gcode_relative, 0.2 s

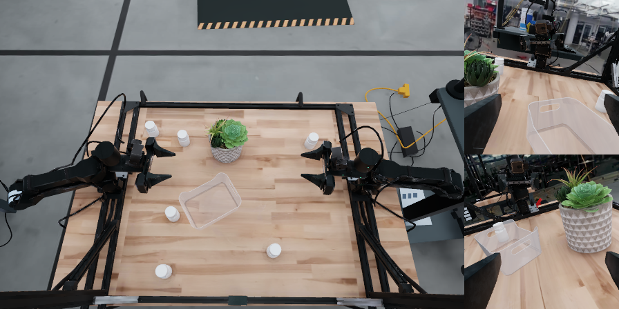R 31 -220 167, 13 99 -10, 96 -15 -24, 80. L 17 221 190, -3 -100 -1, -98 2 20, 80. Camera -339 25 1046, 42 -1 -91, 1 -100 1

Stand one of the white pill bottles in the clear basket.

T2 G91 G1 X-4.5 Y0.7 Z-2.6 A2.1 B-0.3 C-0.5 S61.8
